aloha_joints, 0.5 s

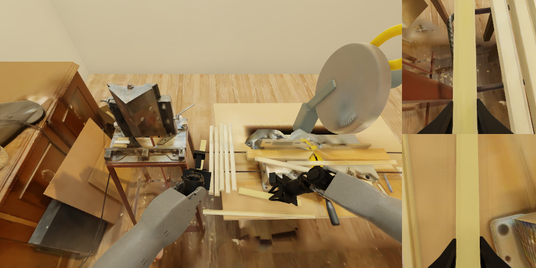R joints -22 -58 60 92 -19 -19 45, 431 -229 25, 0 54 -84, 97 -20 -13, 24. L joints 2 24 -38 -104 57 43 -48, 498 69 73, 58 -7 -81, -13 -99 0, 23. Torso joints -192. Base. Head 0 56. Camera 163 63 823, 58 0 -81, 1 -100 1
[0.039, 0.423, -0.670, -1.813, 0.998, 0.751, -0.839, 0.26, -0.383, -1.009, 1.048, 1.608, -0.328, -0.334, 0.788, 0.26, -0.192, 0.000, 0.000, 0.000, 0.000, 0.974]

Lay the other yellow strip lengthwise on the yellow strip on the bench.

[0.040, 0.424, -0.670, -1.813, 1.001, 0.751, -0.840, 0.00, -0.380, -1.005, 1.053, 1.605, -0.326, -0.334, 0.793, 0.44, -0.192, 0.000, 0.000, 0.000, 0.000, 0.973]
